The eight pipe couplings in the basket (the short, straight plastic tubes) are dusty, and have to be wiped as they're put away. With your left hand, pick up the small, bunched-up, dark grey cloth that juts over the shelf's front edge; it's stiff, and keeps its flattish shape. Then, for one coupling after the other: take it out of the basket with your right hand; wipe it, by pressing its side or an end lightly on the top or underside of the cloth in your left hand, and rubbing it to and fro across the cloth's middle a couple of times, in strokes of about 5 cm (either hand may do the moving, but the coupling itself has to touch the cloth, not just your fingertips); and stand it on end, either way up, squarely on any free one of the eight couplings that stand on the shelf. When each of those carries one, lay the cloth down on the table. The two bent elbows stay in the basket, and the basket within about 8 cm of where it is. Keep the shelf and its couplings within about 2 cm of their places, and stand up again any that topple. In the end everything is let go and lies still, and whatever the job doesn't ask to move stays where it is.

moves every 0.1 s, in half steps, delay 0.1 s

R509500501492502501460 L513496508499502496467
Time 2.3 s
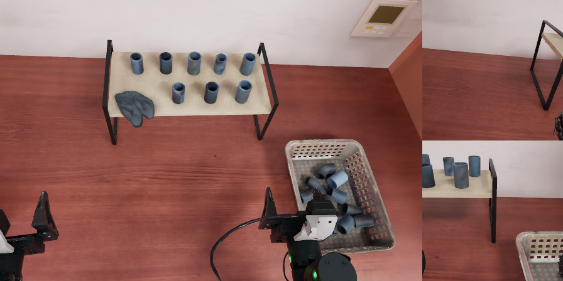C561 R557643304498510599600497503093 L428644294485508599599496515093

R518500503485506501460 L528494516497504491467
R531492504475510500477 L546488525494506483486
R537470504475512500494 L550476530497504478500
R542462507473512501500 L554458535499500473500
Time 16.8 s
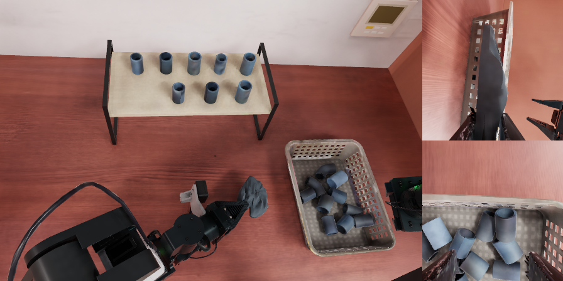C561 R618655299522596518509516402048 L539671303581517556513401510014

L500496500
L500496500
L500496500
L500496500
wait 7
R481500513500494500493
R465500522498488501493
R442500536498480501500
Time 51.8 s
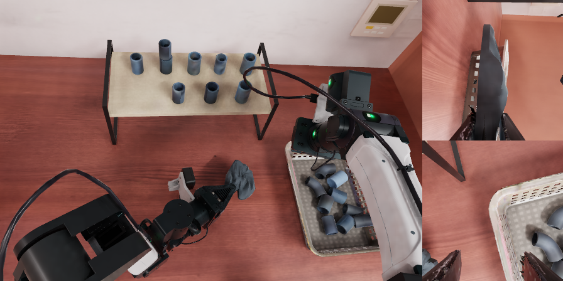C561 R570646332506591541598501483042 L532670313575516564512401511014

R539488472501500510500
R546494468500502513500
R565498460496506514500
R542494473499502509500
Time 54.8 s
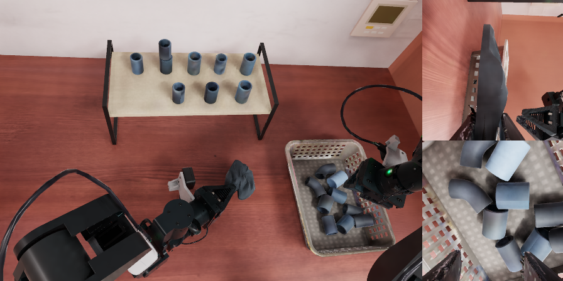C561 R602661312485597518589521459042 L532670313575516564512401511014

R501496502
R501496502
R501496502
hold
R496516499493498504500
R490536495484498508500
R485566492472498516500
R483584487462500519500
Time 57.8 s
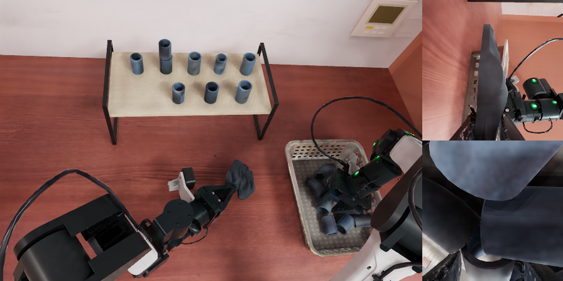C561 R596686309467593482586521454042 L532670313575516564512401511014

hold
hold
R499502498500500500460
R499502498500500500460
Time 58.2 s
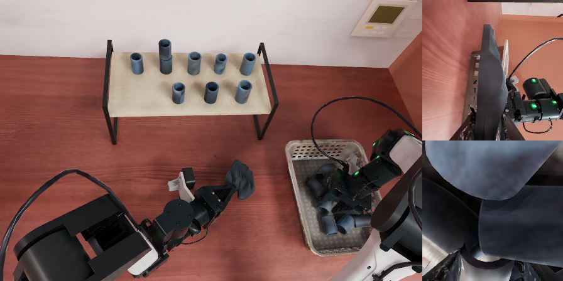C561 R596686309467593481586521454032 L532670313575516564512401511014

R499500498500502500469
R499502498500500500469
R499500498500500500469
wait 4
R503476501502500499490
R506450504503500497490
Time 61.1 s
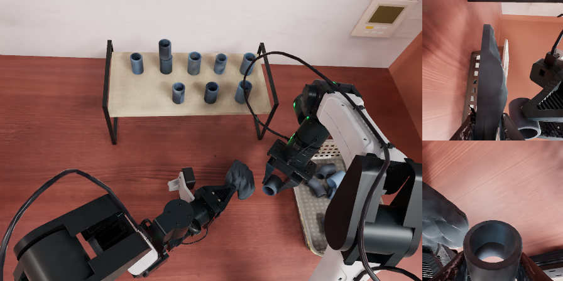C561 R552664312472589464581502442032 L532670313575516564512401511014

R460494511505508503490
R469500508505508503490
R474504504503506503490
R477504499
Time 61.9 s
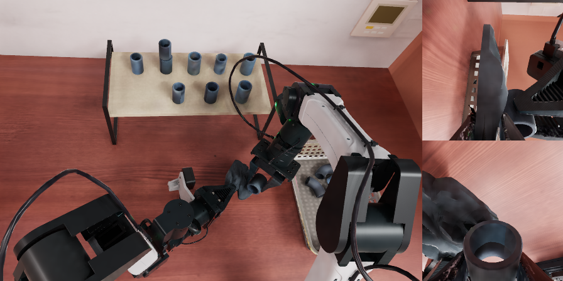C561 R544667313472590466579502439032 L532670313575517564512401511014

R483500499
R483498499
R485498499
R485498499
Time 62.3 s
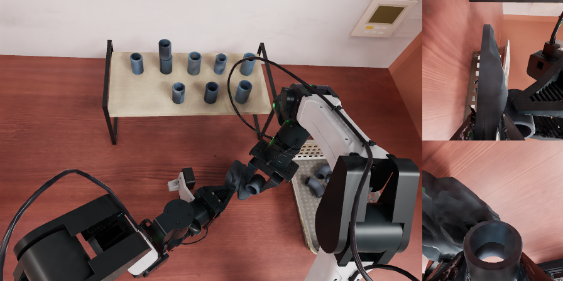C561 R544667313472590466579501439032 L532671313575517564513401511014

R485498499
R485498499
R485498499
R487496498
R491496499
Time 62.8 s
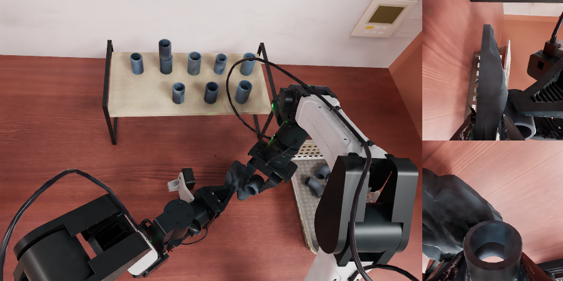C561 R543668313472590466579501439032 L532671313575517564513401511014

R494496500
R496496501
L502496499
hold
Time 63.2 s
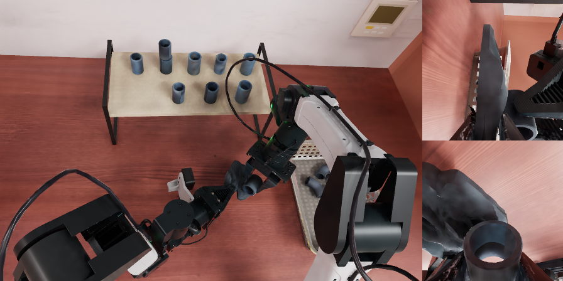C561 R542668313470589466579503439032 L532671313575517564513402511014

hold
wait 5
L520496477501508497490
L539494453501514497490
L537494454501514497490
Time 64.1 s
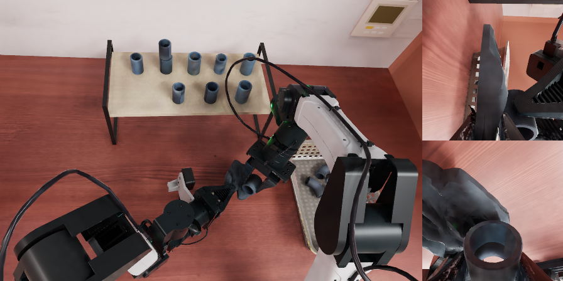C561 R542667313470589466579503439032 L532671312575517564513401511014

L549494437501522497490
L551496430501524497490
L549496431501524497490
L537496448501520497490
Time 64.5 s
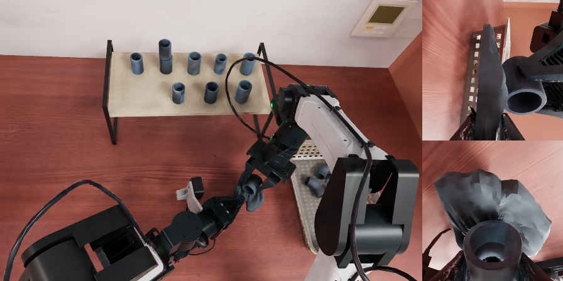C561 R542667312470589466579503439032 L539670304579516559513401510014

L523496467501514497490
L501496502501506497490
L484498527502500499490
L467498547502494499490
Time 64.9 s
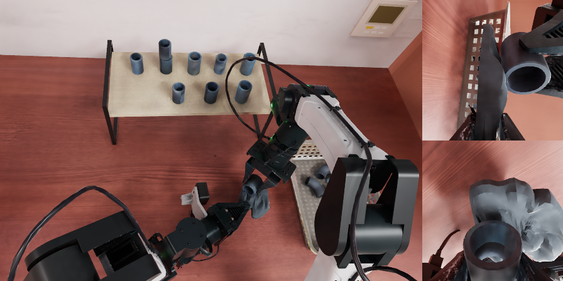C561 R542667312470589466579503439032 L540670302580516558513401510014

L455498561502488499490
R504504499 L441498577502480499490
R506502494 L429498591502474499490
R509504491496498493490 L438498580503474501490
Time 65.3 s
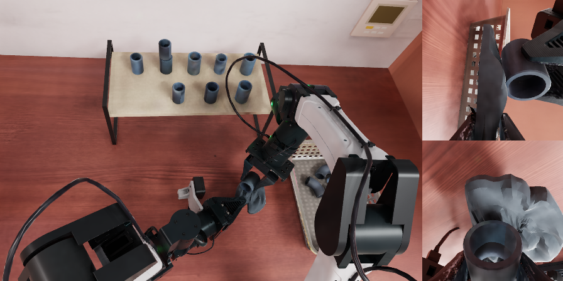C561 R540667314467589469578507438032 L536670308580516558512401511014

R512504492495498491490 L453498560503478501490
R514506491495498491490 L487496517503490501490
R512504492496498493490 L508496493503498501490
R511504494496498493490 L524496471503504501490
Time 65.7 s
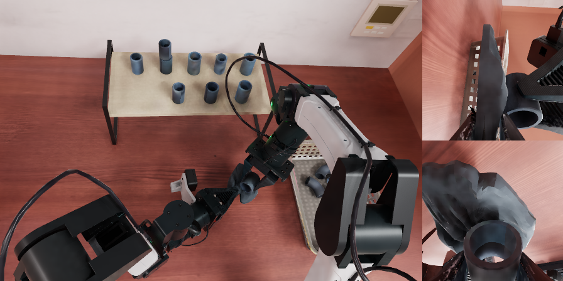C561 R541667314468589468578506438032 L534670311578516560512401511014

R508504497 L534498457503508501490
R501504504 L544498441503514501490
R496504508 L551498430502520499490
R492504507 L540498444502518499490
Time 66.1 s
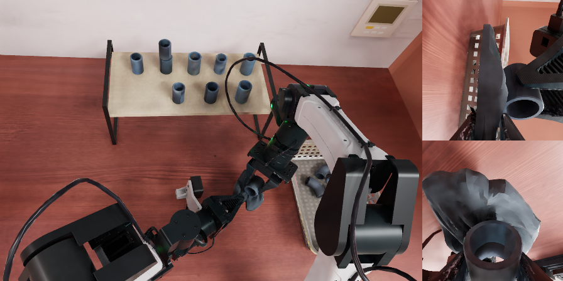C561 R543667312473590465580500439032 L538670305579516559512401510014

R492502507502502506490 L526498464502514499490
R492502507502502506490 L499498504502504499490
R491502505502502506490 L481498532502496499490
R492500503 L465498552502490499490
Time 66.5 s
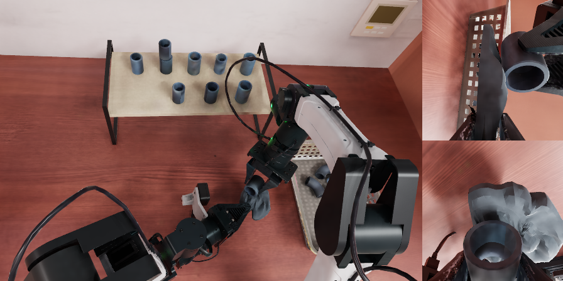C561 R543667312473590466579501439032 L540670302581516557513401510014

R496500499 L454498564502486499490
R500500494 L443496576502482499490
R506500487494500496490 L432496588502476499490
R509500482492498494490 L439496577503474501490
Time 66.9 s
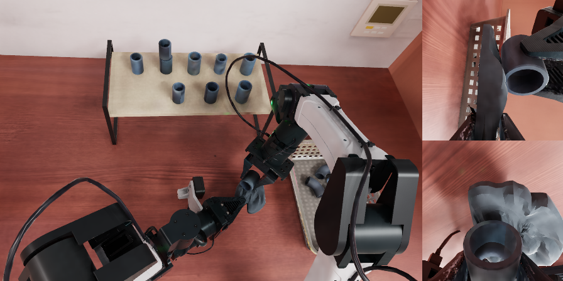C561 R540667315466590471578509438032 L536670308580516558512401511014

R515502480491498492490 L453496560503478501490
R514504485493496492490 L487496517503490501490
R514504485495496491490 L508496493503498501490
R511504490496498493490 L524496471503504501490
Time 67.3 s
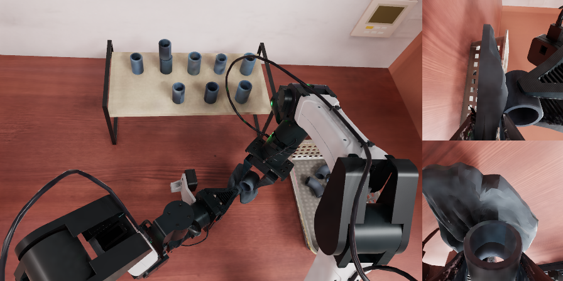C561 R541667314467589468578507438032 L534670311578516560512401511014

R509504495 L534496457503508501490
R504502501 L542496444502512499490
R497502505 L551496430502520499490
R495482510511496503490 L540496442502518499490
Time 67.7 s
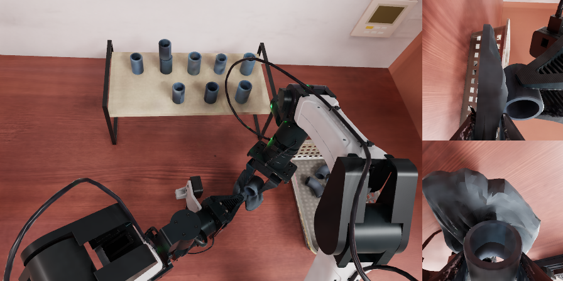C561 R543667312473590464579499439032 L538671305579516560513401510014

R494460513518492504490 L528496459502516499490
R489436525532484506490 L508498491502508499490
R484414539544476506490 L494500513500502500490
R474406555554472505490 L492506513
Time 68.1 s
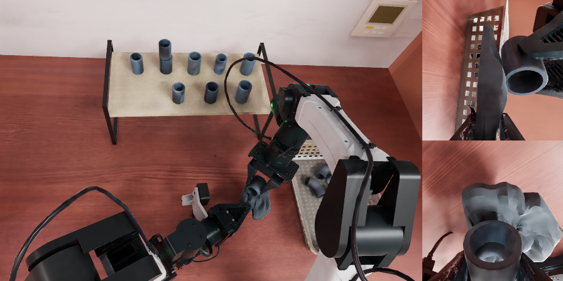C561 R544665312476591467582501442032 L540669302581514557511401509014

R468406563558468504490 L494512508
R466412564560468503490 L492512509
R465416565558468502490 L493512511
R466414564558468502490 L491512511
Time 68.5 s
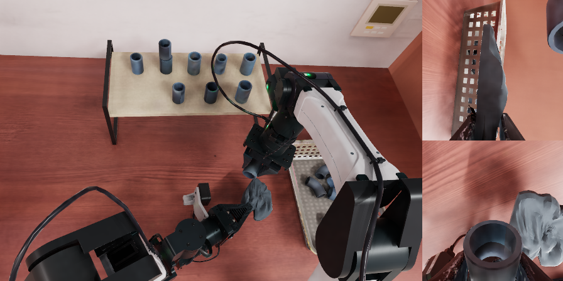C561 R540657320480597485590512457032 L541669301582514556511401509014

R465410565559468499490 L493512511
R464408563559468499490 L496508506
R464404563559468499490 L499506503
R464402563559470499490
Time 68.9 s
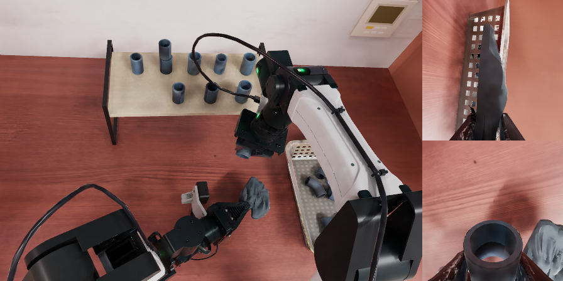C561 R535651330483598506595518475032 L540670302581515556512401510014

R465400560561470499490
R463402561560470497490
R463404559558470497490
R461416559558472496490
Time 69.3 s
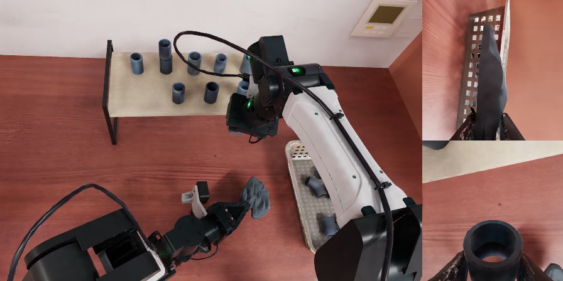C561 R529643342483593532598519497032 L540670302581516556512401510014

R459424560558474496490
R459432554554474492490
R461438549552474491490
R475446527536482494490
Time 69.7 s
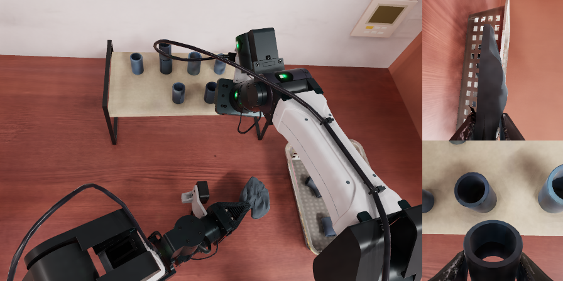C561 R522638355481581556598514513032 L540670302581516556512401509014

R478450524532482494490
R476446529535484497490
R472446530537482496490
R479460513524486496490
